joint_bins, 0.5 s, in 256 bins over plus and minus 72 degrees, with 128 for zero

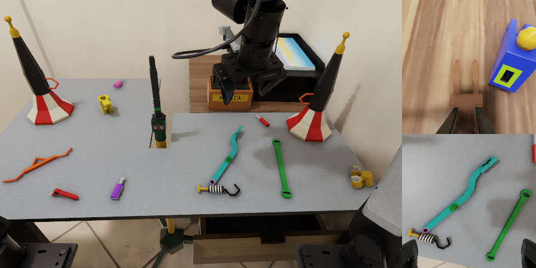R joints 38 96 91 -75 7 17, 283 -117 187, 22 2 -98, 33 -94 6, 84. L joints 86 129 90 -47 46 78, 146 731 32, 72 1 -70, 8 -99 7, 13. Camera -166 -14 465, 75 -2 -66, -1 -100 3

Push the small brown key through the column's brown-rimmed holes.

118 120 118 122 130 104 217 123 108 117 121 124 124 0
